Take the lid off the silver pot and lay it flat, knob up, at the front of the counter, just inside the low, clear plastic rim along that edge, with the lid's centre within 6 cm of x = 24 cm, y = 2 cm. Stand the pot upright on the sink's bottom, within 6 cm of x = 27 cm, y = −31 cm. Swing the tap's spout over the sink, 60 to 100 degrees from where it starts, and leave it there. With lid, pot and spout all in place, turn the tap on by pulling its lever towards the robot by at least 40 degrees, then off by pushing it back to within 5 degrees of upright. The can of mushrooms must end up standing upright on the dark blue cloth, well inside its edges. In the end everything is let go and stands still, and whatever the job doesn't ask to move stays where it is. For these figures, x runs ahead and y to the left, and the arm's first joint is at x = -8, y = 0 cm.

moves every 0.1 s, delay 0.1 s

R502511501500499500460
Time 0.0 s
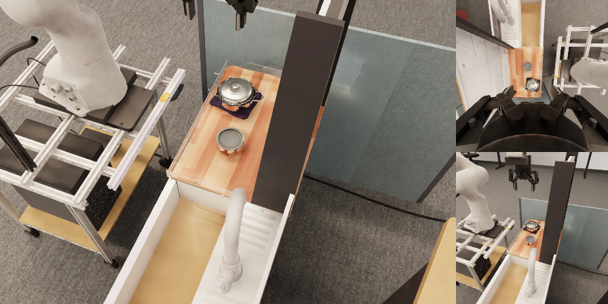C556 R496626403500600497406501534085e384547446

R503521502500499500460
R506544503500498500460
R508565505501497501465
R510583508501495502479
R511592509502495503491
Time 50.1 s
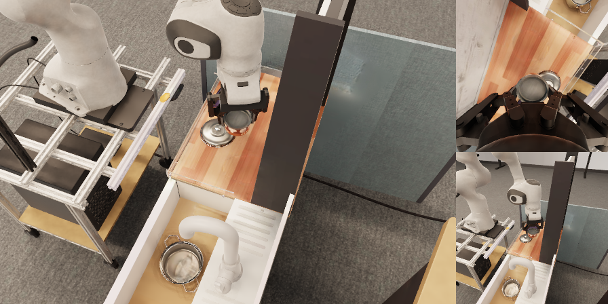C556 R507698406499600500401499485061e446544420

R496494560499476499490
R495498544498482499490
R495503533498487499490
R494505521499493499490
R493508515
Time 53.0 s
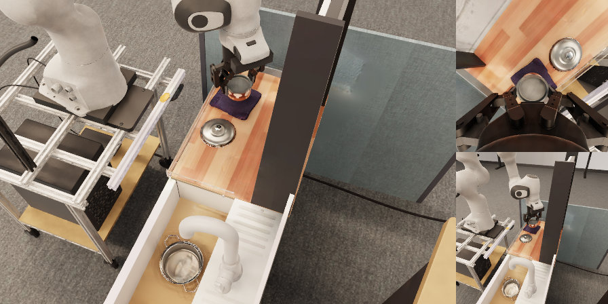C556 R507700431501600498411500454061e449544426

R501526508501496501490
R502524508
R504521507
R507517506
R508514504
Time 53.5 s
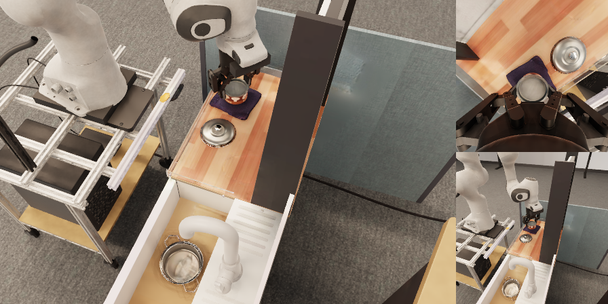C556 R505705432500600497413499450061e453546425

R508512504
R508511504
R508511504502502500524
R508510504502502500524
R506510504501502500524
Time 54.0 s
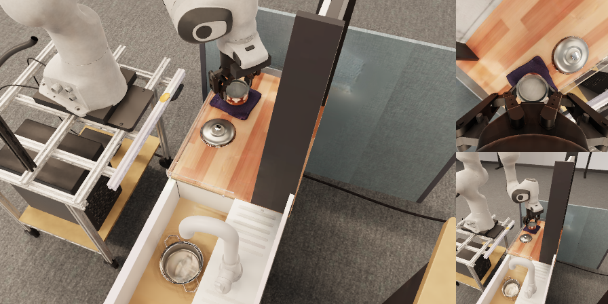C556 R506706432501600498413500450064e454547425

R504509503501501501518
R501494502501500501506
R500479501
R497457497
R493440491
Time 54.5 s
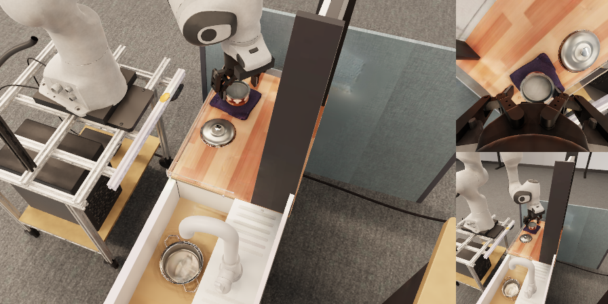C556 R508707435500600501412501452085e456548425

R488428482496498499500
R480424475494498499500
R474432473493498499500
R472441475493498499500
R474457481495498498500
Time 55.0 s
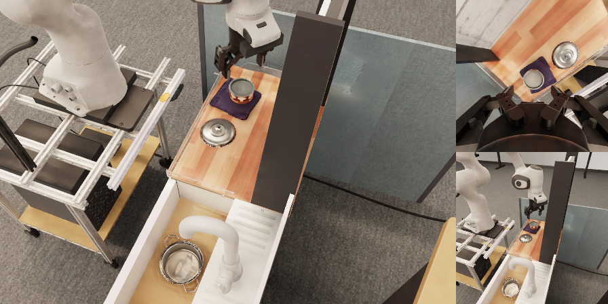C556 R510686433499600502412501453085e435540436

R477469486497499499500
R479483490
R481491493
R483496495
R484498496
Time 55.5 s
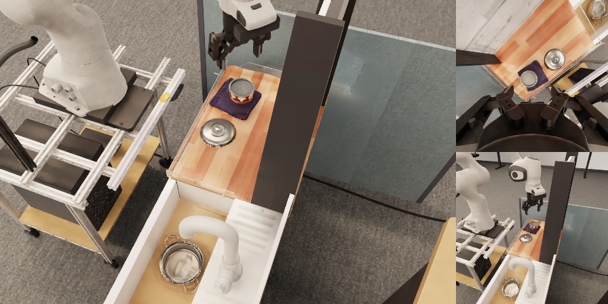C556 R508677429501600499412500453085e421539444

R484497496
R485497496
R487496496
R492494495
R496493496
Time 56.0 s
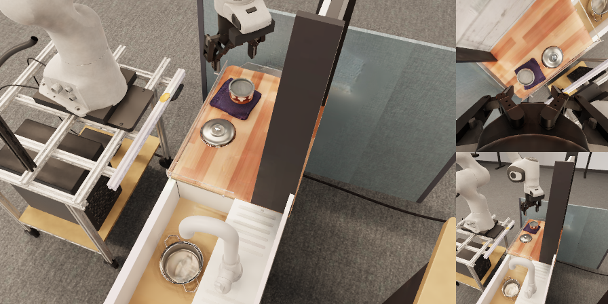C556 R504678429499600500412499452085e419539444

R500494498
R501497500
R502500502
R502502502
R501503502
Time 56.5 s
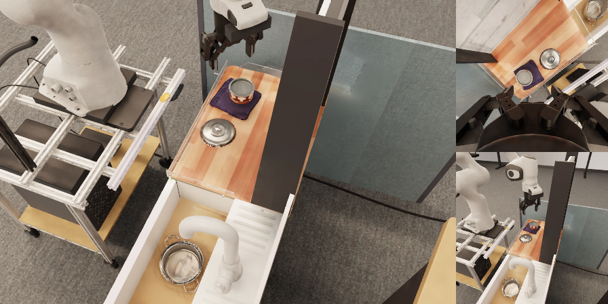C556 R503675428501600498412500452085e415539447

R501503502
R501503502
R501503502
R501503501
R501503501
R501503501
R502502501
R502502500
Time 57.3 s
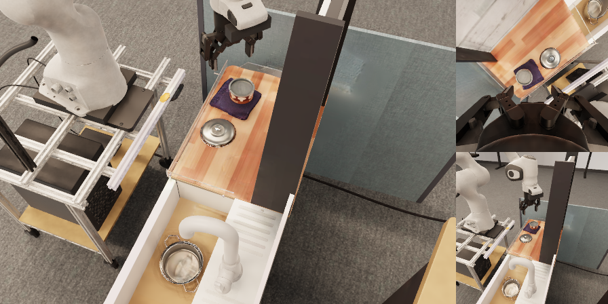C556 R503676429500600499413500451085e415539447

R503500500
R504499500
R504499499
R504499499
R503499499
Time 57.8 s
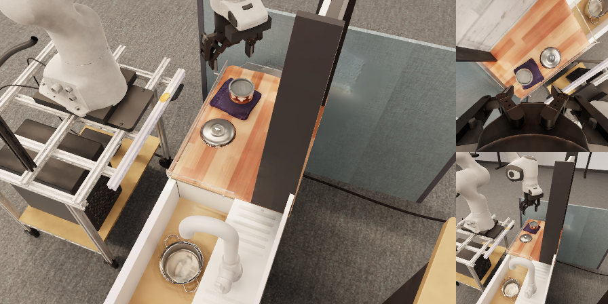C556 R503676429500600499413500451085e416539446

hold
hold
hold
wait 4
R503511502
R506522505
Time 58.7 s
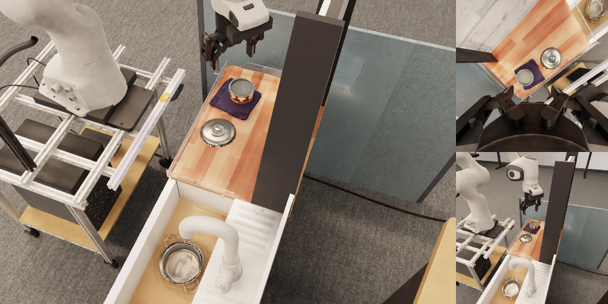C556 R504676429501600499412500452085e419539444

R510539509
R512552511
R512554513
R512551514503499502500
R511540512504499502500
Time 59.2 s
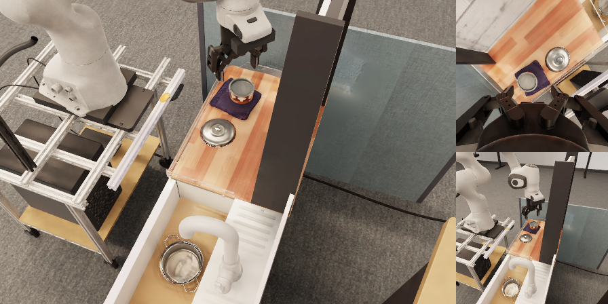C556 R507689431502600496412499452085e433540437

R510529509503499501500
R507516504
R505506501
R502500500
R501497499
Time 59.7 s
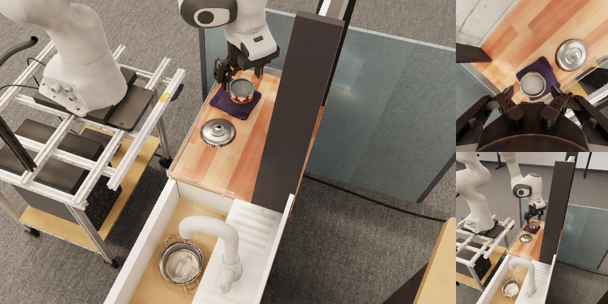C556 R510699433500600501412501452085e448544425

R500497499
R499497499
R499497499
R499497498
R499497497
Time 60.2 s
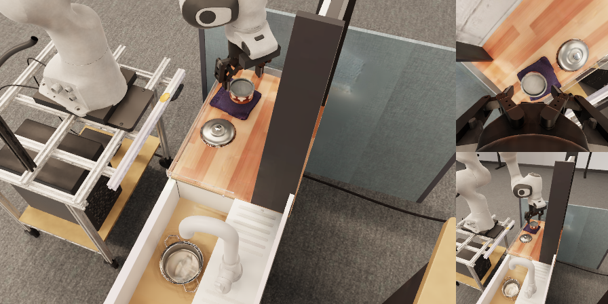C556 R510699434500600500413500451085e448544425

R499497497
R499497497
R499497498
R498498499
R497499499
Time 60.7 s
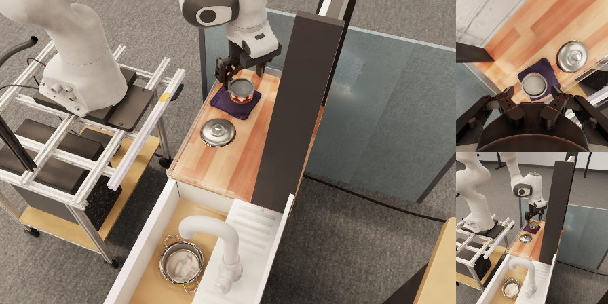C556 R511698433501600499413501451085e448544425

R496500500
R496501500
R497501501
R498501501
hold
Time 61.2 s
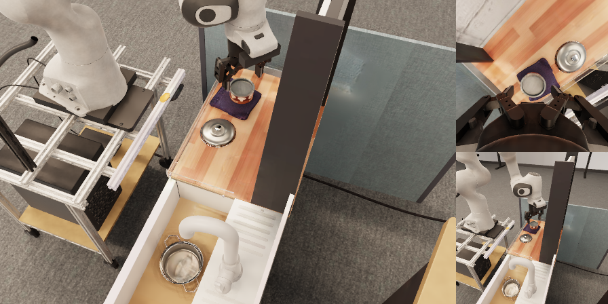C556 R510698433500600499413500451085e447544426

hold
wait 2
R500507500
R500514499
R500520500
R501526502
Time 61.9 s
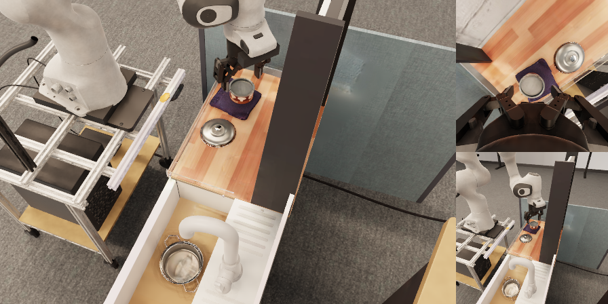C556 R510698432501600496413499451085e448544426

R501526505504501501500
R502524506504501501500
R505520505504501501500
R508517504503500501500
R509515503
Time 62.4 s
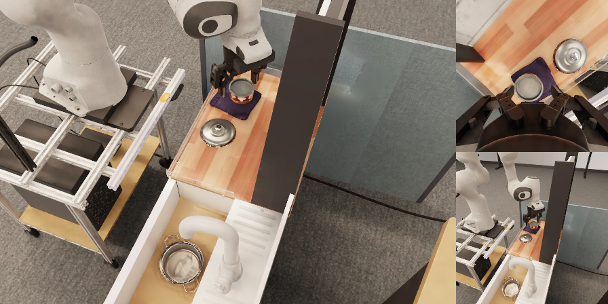C556 R508703432501600497413499452085e452546424

R509514503
R508513503
R507512503
R507511503503500500460
R507511503503500500460
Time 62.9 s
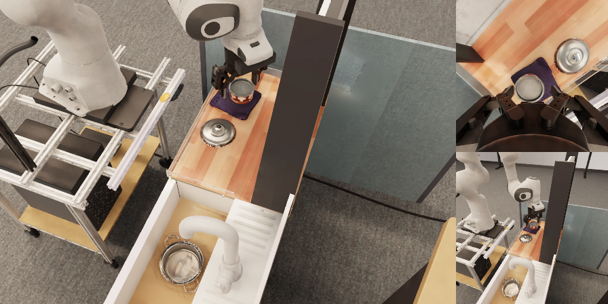C556 R509704432501600497413499451084e454547423

R505511503503500500460
R503510503502500501460
R501508503501500501460
R499507503501500501460
R498499503501500502460
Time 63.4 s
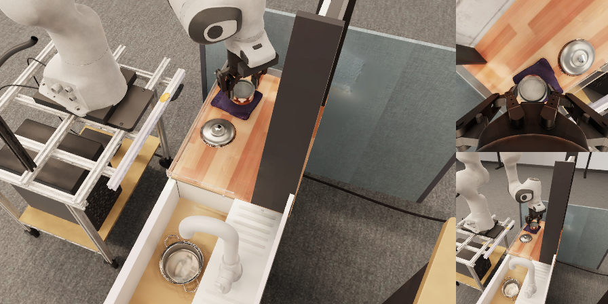C556 R510705432502600498413500451062e455548422

R496491502
R491490498
R485490491
R483494487
R482497486
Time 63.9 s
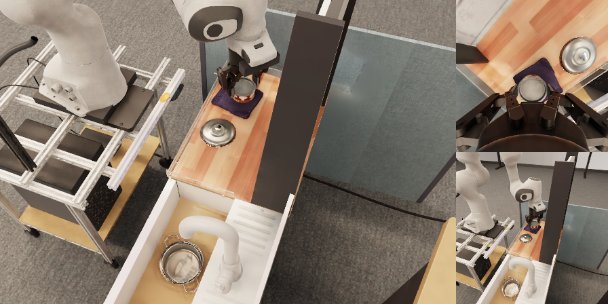C556 R511704433501600500412501452062e455547421

R483497490
R485496492
R486496493
R487495493
R487495494
R487495494
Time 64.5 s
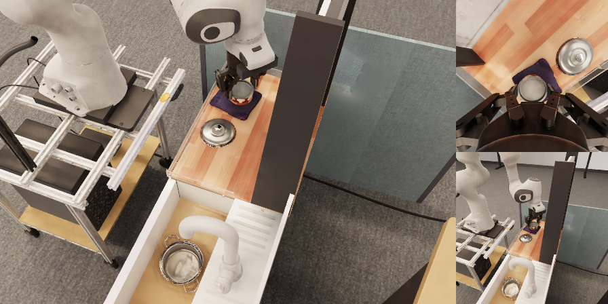C556 R509705432500600500412500453062e454547421

R488495494
R491496495
R496497496
R501497498
R505498500
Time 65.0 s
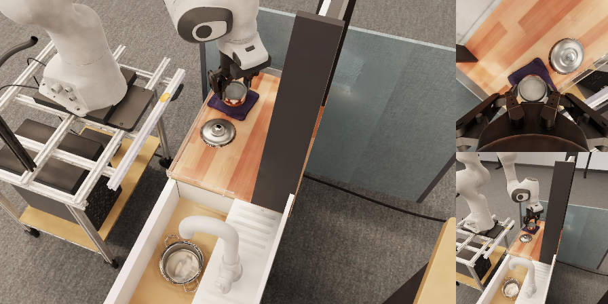C556 R505704430499600498413498451062e452546422

R506499502
R505500502
R504501503
R504501503
R503501502
R503501502
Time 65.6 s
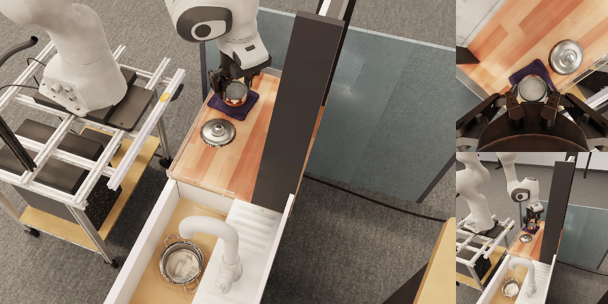C556 R506703430500600498413499451062e451546422

R502501502
R501502501
R500502501
R499502500
R499502500
R499502500
R499502500
R499502500
R500502501
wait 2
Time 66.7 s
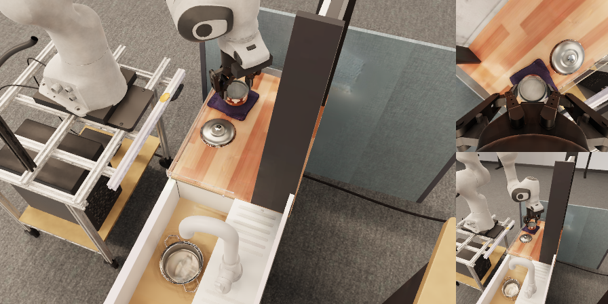C556 R506703430500600499413499451062e451546422

hold
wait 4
R498501498
R497503497
R497505497
R497506497
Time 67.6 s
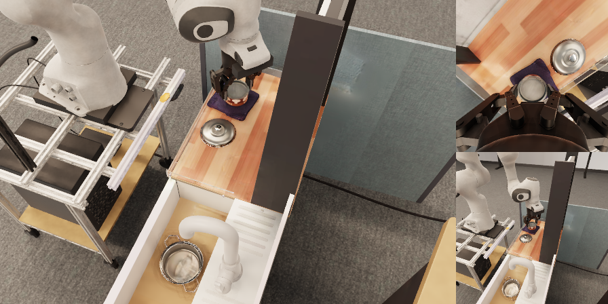C556 R506704430500600499413499451062e452546422

R498505499
R499503501
R500502502500500498523
R500502502500500498523
R500502502500500498523
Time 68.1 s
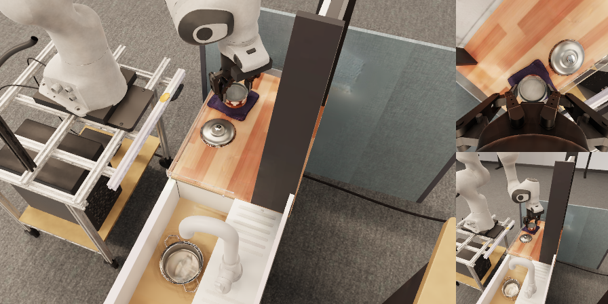C556 R506705429499600499413499452065e453546421

R499502502500500499517
R499501501501500499506
hold
R498490499
R496480499
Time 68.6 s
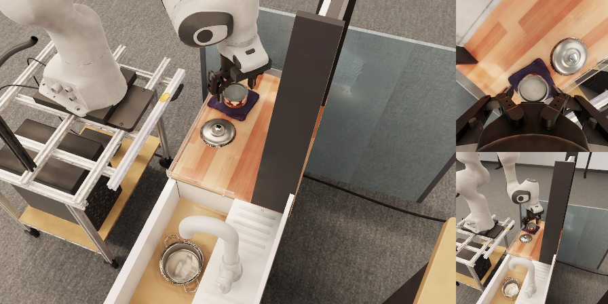C556 R506705430500600499412500452085e453547422

R494466497
R492452492
R488441485495498500500
R485434482493497500500e405478584
R484436483493497500500
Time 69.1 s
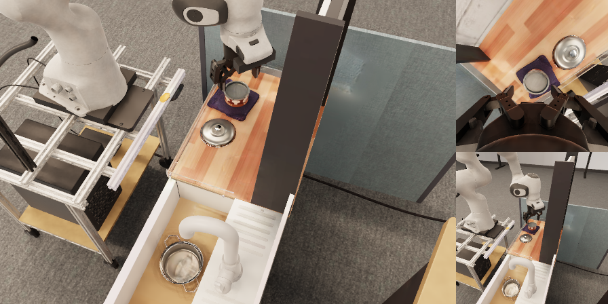C556 R508696432500600505411502454085e443543428

R485441486493497499500
R486455490495498499500
R486469493497498499500
R487483495
R488492497
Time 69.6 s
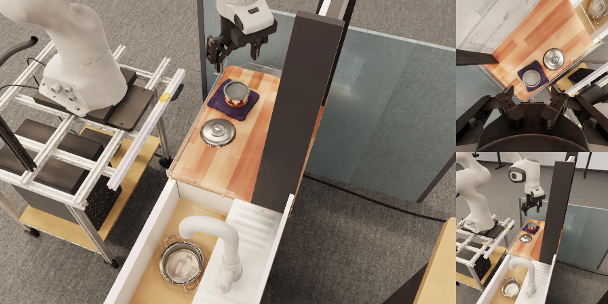C556 R506678429501600498412499452085e421539447

R489497499
R490498500
R491498501
R491497501
R492497500
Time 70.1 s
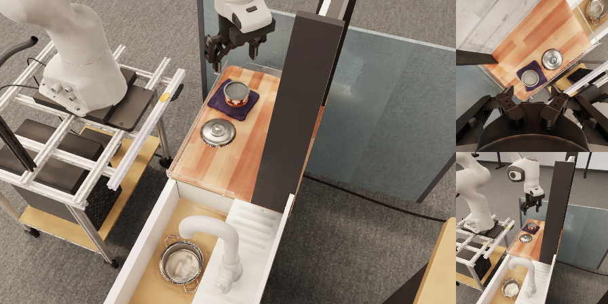C556 R505678428500600499412499452085e419540448

R494496499
R497496499
R499497500
R500499500
hold
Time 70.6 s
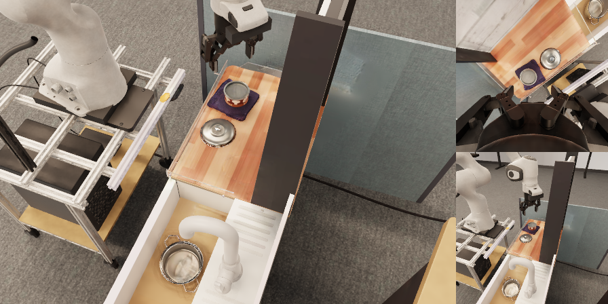C556 R503676428501600498413500451085e417540450

R500502501
R501502501
R501502501
R501502501
R501502501
R501502501
R501502501
R501502500
R501502500
R501502500
R501502500
R501502500
R502501500
R502501500
R503500499
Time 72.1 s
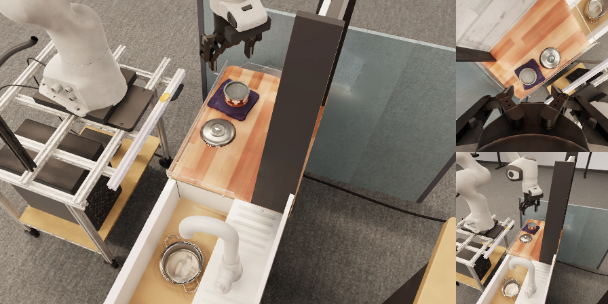C556 R503677428500600499413499451085e416540450

R503499500
R503499500
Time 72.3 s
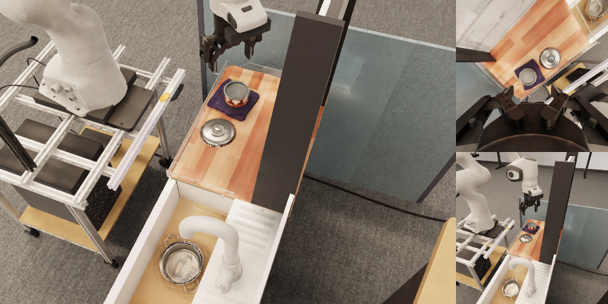C556 R503677428500600499413499451085e417540450

done
